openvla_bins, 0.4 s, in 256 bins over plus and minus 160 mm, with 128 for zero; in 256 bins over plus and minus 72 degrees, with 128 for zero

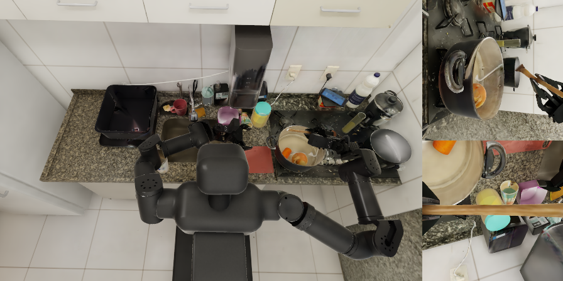R 470 -39 1079, -33 -33 88, 24 -94 -26, 11. L 228 -9 1193, 96 15 23, -2 88 -47, 107. Camera 1222, 1 -48 -88

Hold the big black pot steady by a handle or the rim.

129 155 164 114 149 90 0 129 129 128 128 128 128 255
